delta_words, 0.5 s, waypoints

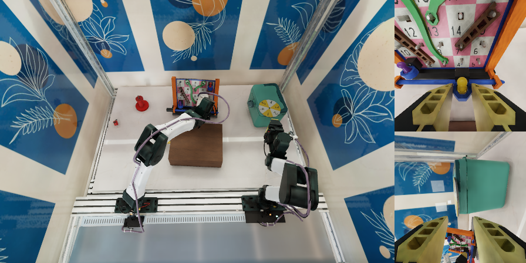R 372 817 513, 12 18 98, -3 98 -18, 41. L 17 856 633, 5 64 77, 100 2 -8, 29. Camera 973, -1 87 50, 100 1 0

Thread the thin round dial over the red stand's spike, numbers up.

R right 0 close 1 L down 1 away 1 tipaway 0 close 29
